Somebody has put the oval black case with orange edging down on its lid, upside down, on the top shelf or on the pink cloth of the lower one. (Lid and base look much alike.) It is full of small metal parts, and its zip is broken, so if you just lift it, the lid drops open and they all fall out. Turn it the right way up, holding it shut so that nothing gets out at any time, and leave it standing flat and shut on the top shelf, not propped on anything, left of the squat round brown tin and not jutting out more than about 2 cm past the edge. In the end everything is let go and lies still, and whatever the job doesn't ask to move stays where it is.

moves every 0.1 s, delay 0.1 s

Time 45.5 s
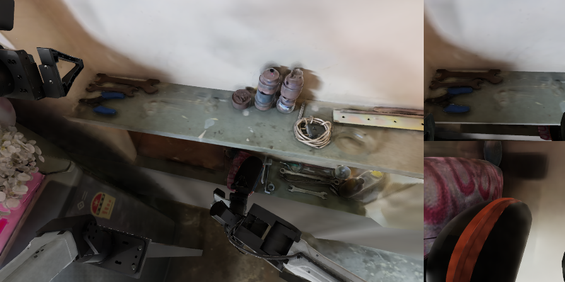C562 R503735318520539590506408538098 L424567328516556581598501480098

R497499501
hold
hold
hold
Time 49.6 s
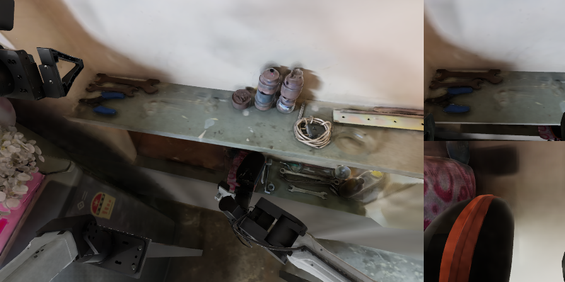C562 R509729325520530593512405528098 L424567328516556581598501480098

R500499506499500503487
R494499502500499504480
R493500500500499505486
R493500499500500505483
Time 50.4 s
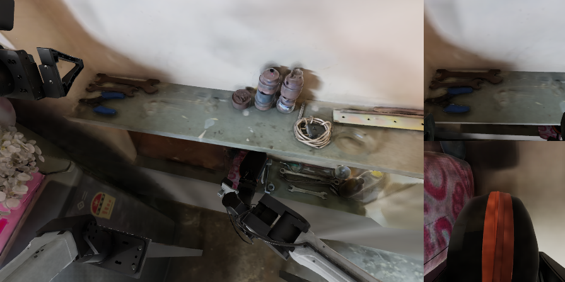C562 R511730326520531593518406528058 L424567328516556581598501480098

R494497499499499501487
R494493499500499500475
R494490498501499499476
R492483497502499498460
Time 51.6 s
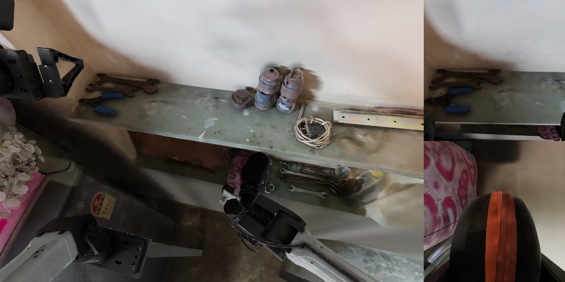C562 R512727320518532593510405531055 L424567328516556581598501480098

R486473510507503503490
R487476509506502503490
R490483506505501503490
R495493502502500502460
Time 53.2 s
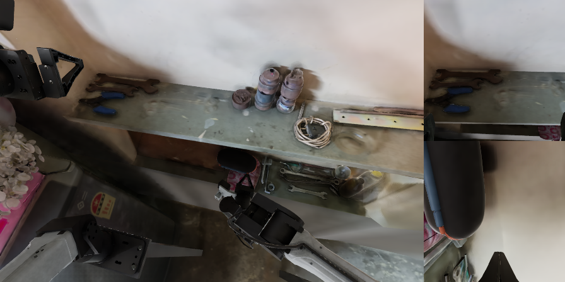C562 R509721323520527594513404524000 L424567328516556581598501480098

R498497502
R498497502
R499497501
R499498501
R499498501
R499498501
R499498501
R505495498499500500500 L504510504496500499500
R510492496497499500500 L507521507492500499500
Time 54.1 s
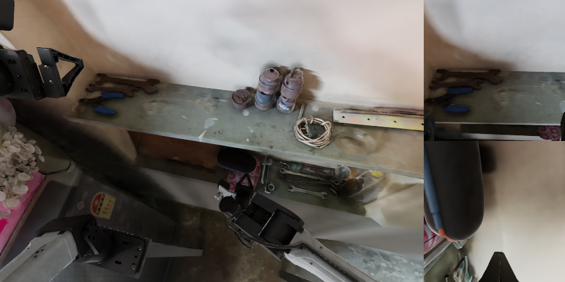C562 R509721323520527594513404524000 L424567328516556581598501480098

R517488492495499501500 L511532511488499499500
R517481495495499503500 L512543515484498498500
R510477500497499506500 L510539513485496498500
R513475502497500507500 L510537513486495498500
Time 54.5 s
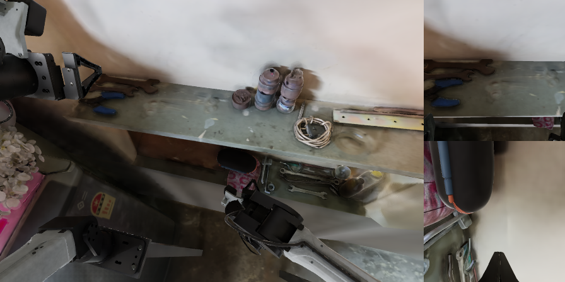C562 R516720317519534592509406533000 L429579331519567571597497478098

R517476499496500507500 L512536513487494499500
R522477495494499505500 L514537513487494498500
R515482498496499505500 L509528510490495499500
R515481497496499505500 L509530509490494499500
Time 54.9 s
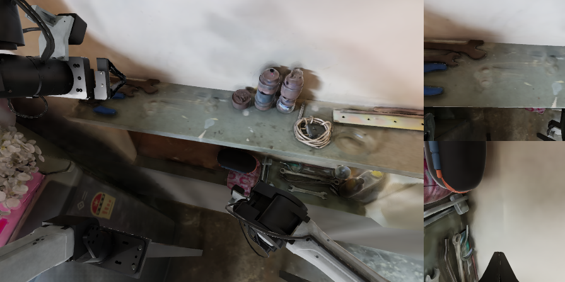C562 R523714314519541589511409540000 L435590335519577561598492480098

R517478495495499506500 L513532508490494499500
R524474491493499505500 L519539509488494498500
R517479497495500505500 L512532506490494499500
R516480496495499506500 L512531502491493499500
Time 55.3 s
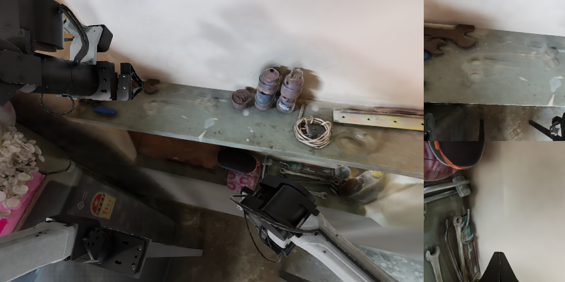C562 R531709310518548586513413547000 L440600337518584552598489484098

R516479493494498506500 L514531499492492498500
R524475487492498505500 L520538498490492498500
R518481493494499504500 L513532498491493499500
R515481494495499505500 L512530493492492498500
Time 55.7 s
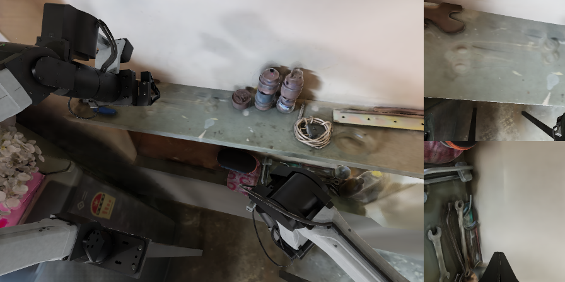C562 R538704305516556581515417554000 L446609336518588545598486488098

R517480491494499505500 L514529488494491498500
R524475486492499504500 L519536483493491497500
R519481490494499503500 L513528487494493498500
R514484493495498503500 L509527486495491498500
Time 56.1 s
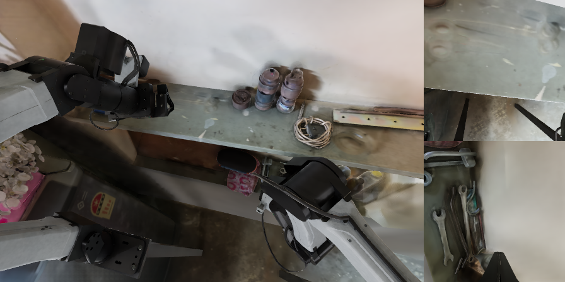C562 R545698301515562577519422560000 L452618331518590540598483494098

R512486492495497503500 L510527483497491498500
R517482487493497502500 L513534476496490497500
R515485491495498501500 L509524482497492498500
R506491497498497501500 L508520485499491497500
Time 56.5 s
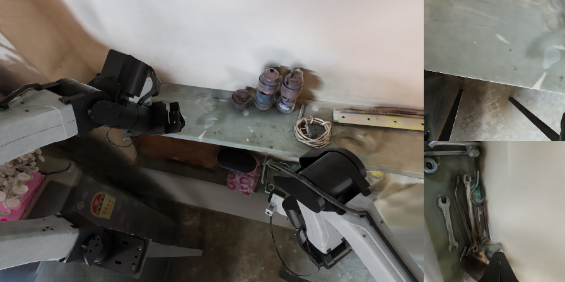C562 R549695298513567573520426564000 L456626325518591536598481499098

R499496501499497501500 L509521485501490496500
R499497500 L510530477500489496500
R501497499 L506522482499491497500
R502497500 L506520487501490496500
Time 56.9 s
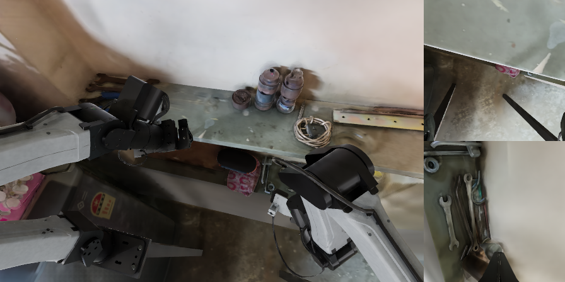C562 R549694298511567573521427565000 L460634318519592535597478504098

R502497499 L508522488502489495500
R502499499 L509532481500488495500
R501500498 L506525486500490497500
L506526490500488497500
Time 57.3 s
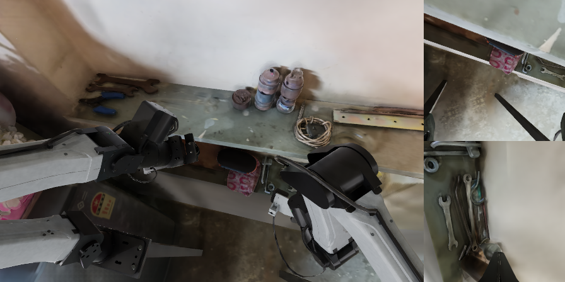C562 R550693298511568573520427565000 L463643311521591535596473512098

L508528490501487496500
L509536484500487495500
L503528488500489497500
L505526494502487495500
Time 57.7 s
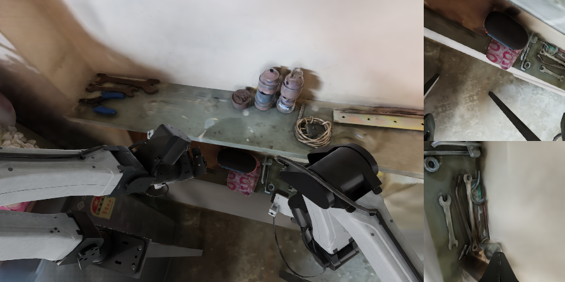C562 R550693298511568573520427565000 L466653305521591535594471519098

L509527496504485493500
L508531493503486494500
L507535495502485493500
L511533503504483490500
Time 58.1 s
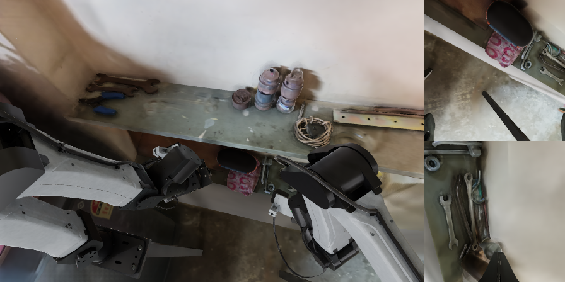C562 R550693298511568573520427566000 L469663301522590537590467528098

L510525506504486491500
L511525510504486490500
L513526516505486488500
L511527515504488490500
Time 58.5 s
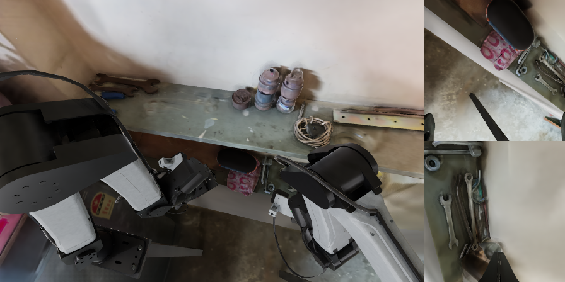C562 R550693298511568572519427566000 L472674302524588540583460538098

L511529518505489490500
L514527523506489489500
L513531525505489489500
L508533526504489490500
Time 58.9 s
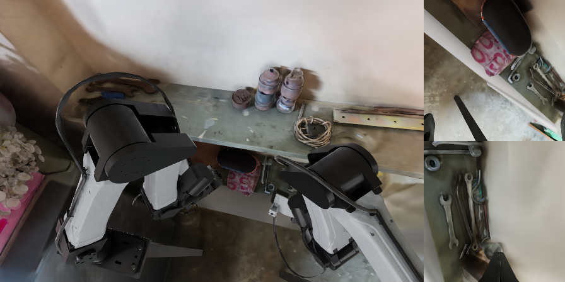C562 R550693298511568572519427566000 L477686306529585544576452544098

L505533526504490490500
L505535525504491490500
L502524516502494493500
L502524515502494492500
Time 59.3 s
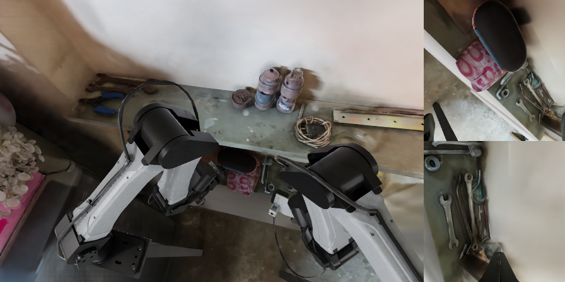C562 R550693298511568572519427566000 L480697315533580550566443548098

L503526517502495492500
L500538519502494492500
L497529512500495495500
L497527513501496494500
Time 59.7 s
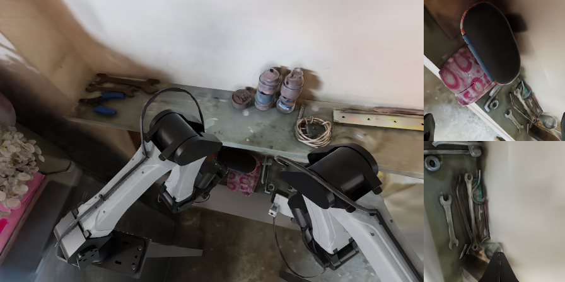C562 R550693298511568572519427566000 L482706322537575555558436549098

L499528515502496493500
L500538521502495491500
L496530511500496494500
L496528511501496494500
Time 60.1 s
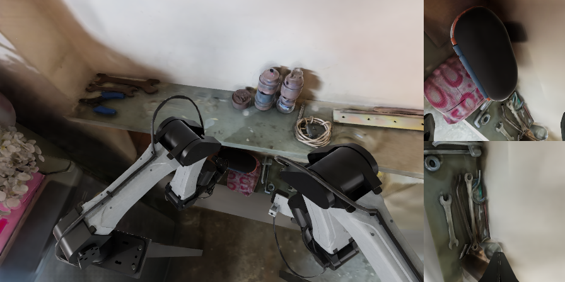C562 R550693298511568572519427566000 L484715329541570559550429549098

L497528512501497493500
L497532515502496492500
L494530511501496494500
L493520503500498497500
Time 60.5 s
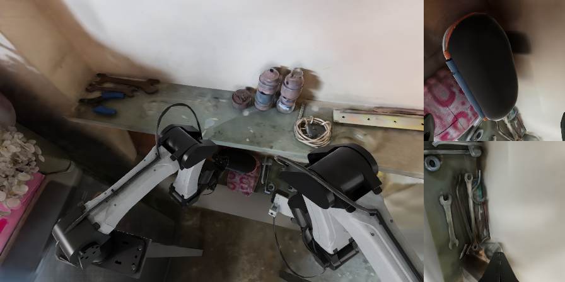C562 R550693298511568572519427566000 L485722335545563563542423548098

L494517500499498497500
L493517501499498497500
L493518503500498496500
L491518500499498497500
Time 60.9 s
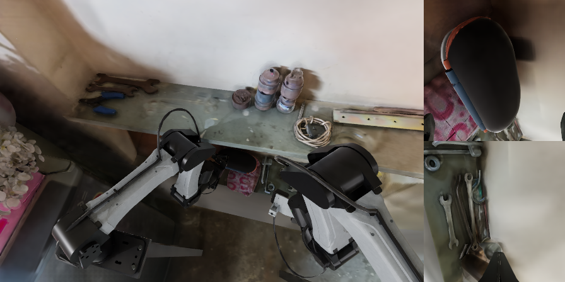C562 R550693298511568572519427566000 L486726337547560565538420547098

L491516498499498498500
L500500500500500500500
L500500500
L494499494
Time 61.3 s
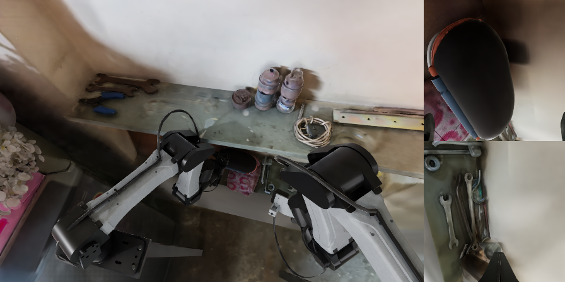C562 R550693298511568572519427566000 L487725339548558566537419545098

L495499494
L497498495
L500496501
L501496502
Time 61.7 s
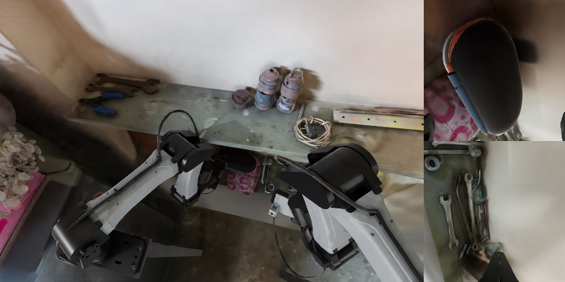C562 R550693298511568572519427566000 L485726337547561564538421547098

L501495503
L501497502502494499500
L502499503502488498500
L502505505503482497500
L499511506503480496500
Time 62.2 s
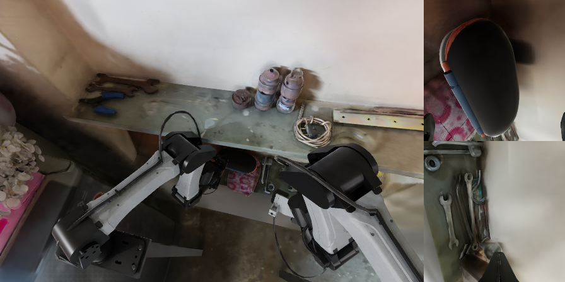C562 R550693298511568572519427566000 L488725338544558568533419547098

L492515505501481498500
L481523499498484501500
L476527496496487504500
L479527496497490504500
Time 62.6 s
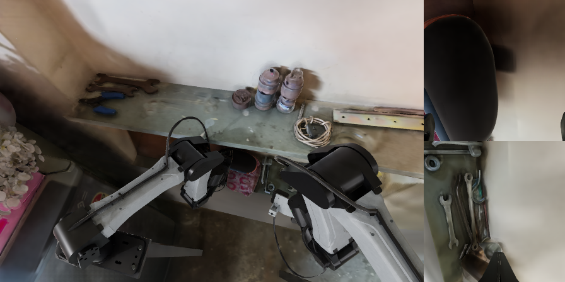C562 R550693298511568572519427566000 L490725342538552577522415547098

L482525496497491503500
L484524495498492503500
L485523494497493504500
L485522492497495504500
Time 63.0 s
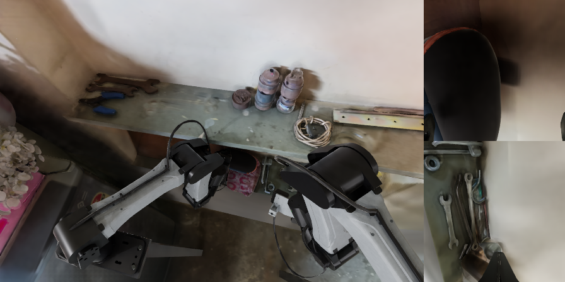C562 R550693298511568572519427566000 L490727344534551579517414548098

L484520491497496505500
L484518490497497505500
L484518489496497505500
L485517489496498505500
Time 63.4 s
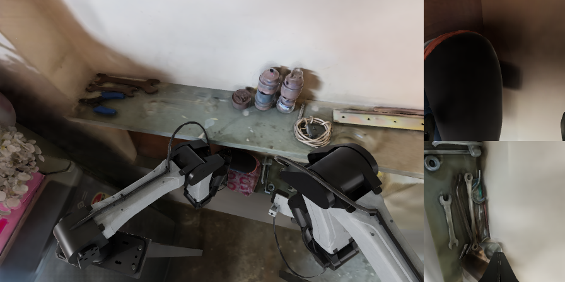C562 R550693298511568572519427566000 L490728344533550580517414548098

L486517489496498504500
L487515490497498504500
L491511493498499503500
L497504497
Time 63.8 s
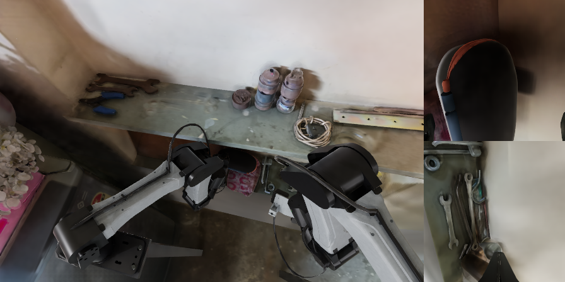C562 R550693298511568572519427566000 L485732341529555579519416551098

L501499501
L503497503
L503497503
L503497502
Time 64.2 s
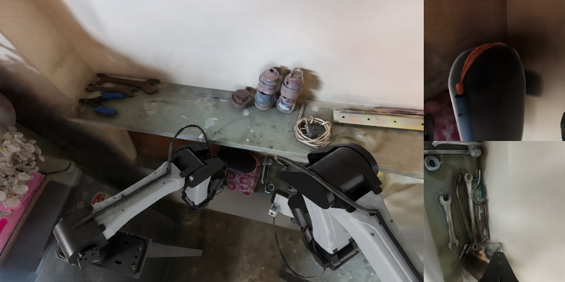C562 R550693298511568572519427566000 L485733341529555579520416551098

L502498501
L502498501
L501498501
L501498501
L501498501
L501498501
L504503510
L507509518
L509514523
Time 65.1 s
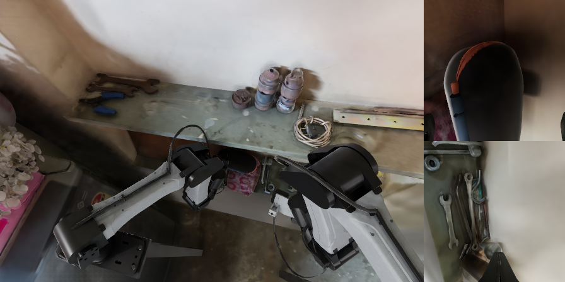C562 R550693298511568572519427566000 L489732344530552580517415549098

L502521518497501503500
L495523509495501504500
L497518510496501504500
L499514511498501503500
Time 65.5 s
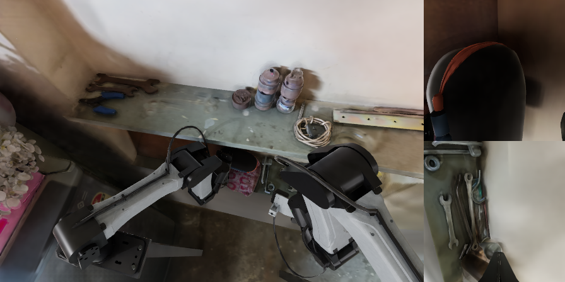C562 R550693298511568572519427566000 L490736349529554579518416551098

L500512512
L500509511
L499509508
L500509507
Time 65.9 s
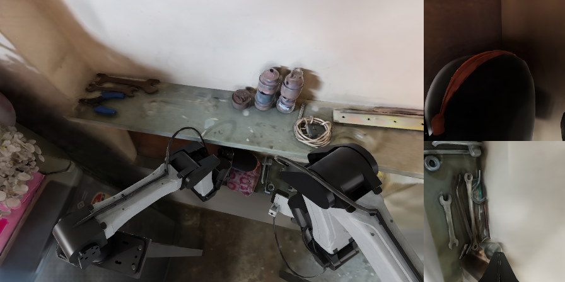C562 R550693298511568573519427566000 L491738352529554579518416551098

L500509507
L499509506
L498508504
L498507501
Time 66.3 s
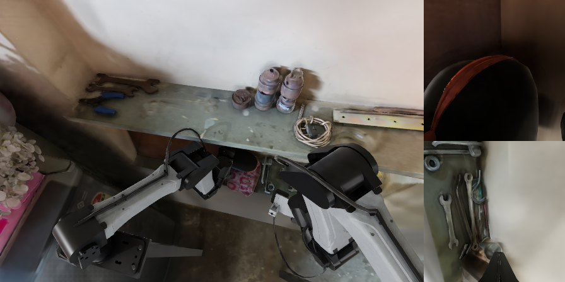C562 R550693298511568573519427566000 L492740354528554579518416551098

L498506500
L498505500
L497505500
L497505500
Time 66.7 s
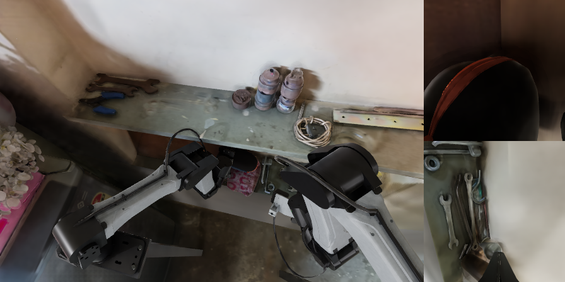C562 R550693298511568573519427566000 L492740355528554579519416551098

L497505499
L497505499
L497504498
L498504498
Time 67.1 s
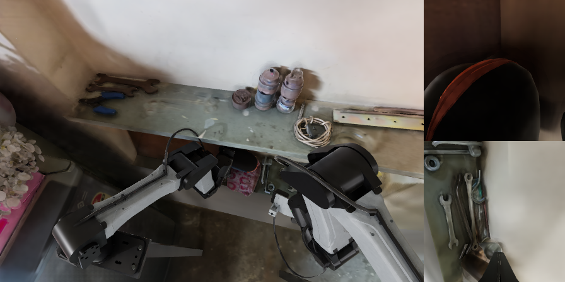C562 R550693298511568573519427566000 L492740355529554579519416550098

L497504497
L497504497
L497503497
L498503497
L498503498
L498503498
L498503498
L498503498
L498503498
L498503498
L498503498
L498503498
L498503498
L498503498
L498503498
L498503498
L498502498
L498502498
L498502498
L498502498
L500497499501500499500
L501491501503500499500
L501488500505500498490
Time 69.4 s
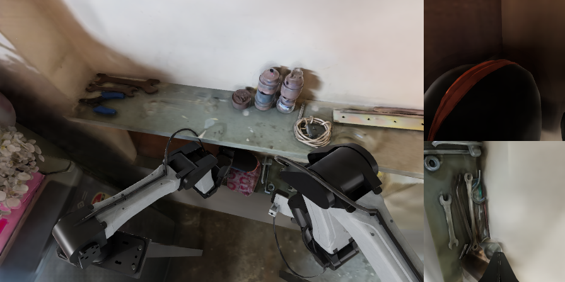C562 R550693298511568573519427566000 L492740355529554579519416551098

L502485499506500497490
L506481502508501496487
L509475505511502495491
L510474508511502495489
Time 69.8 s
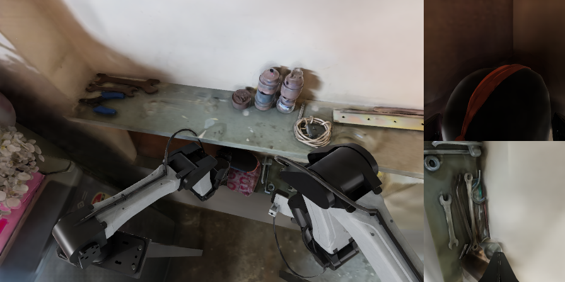C562 R550693298511568573519427565000 L489741352528554579522416550081

L511473508511502494494
L513474510510501494500
L514475511509501494500
L515475512509501493500
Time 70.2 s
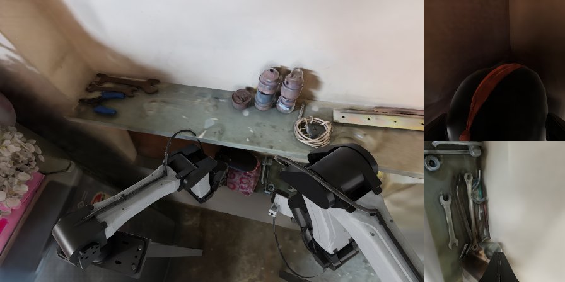C562 R550693298511568573519427565000 L488741351529553580523415548075

L515475512508500493500
L515475512508500493500
L515475513508500493500
L515475513508500493500
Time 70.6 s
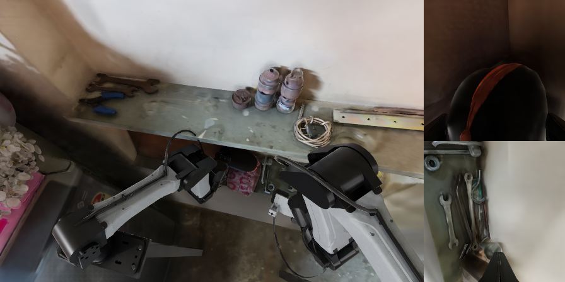C562 R550693298511568573519427565000 L488740351529552580523415547075

L514477512507500493500
L513478512507500493500
L513479511506500494500
L512482510505501495500
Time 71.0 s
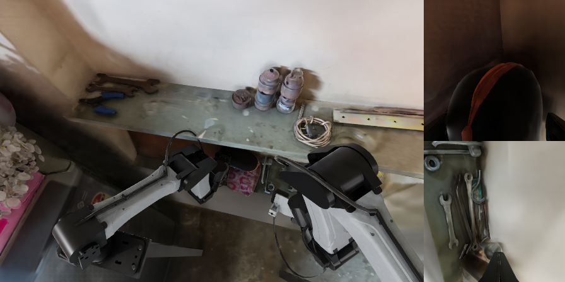C562 R550693298511568573519427565000 L488739352529550581522414545075

L511486508504501496500
L509489508503501497500
L508491507
L507493506
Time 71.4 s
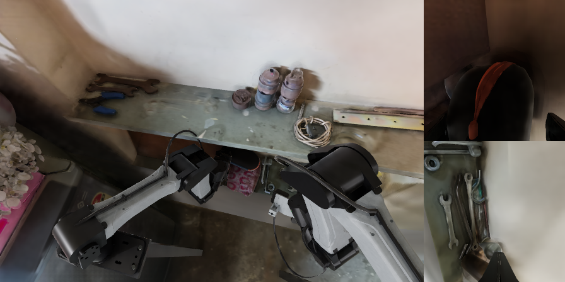C562 R550693298511568573519427565000 L490736353531546583519411542075

L505495504
L503498503
L503498503
L503498502
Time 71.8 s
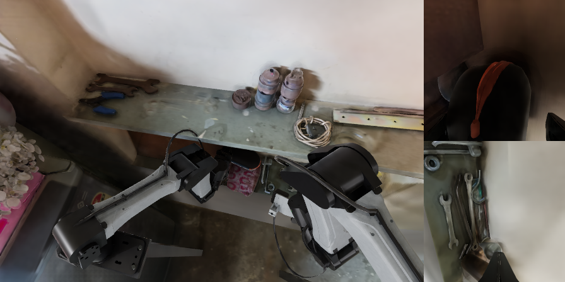C562 R550693298511568573520427565000 L490736353532546583519411542075

L502498503
L502498503
L501498503
L501498502
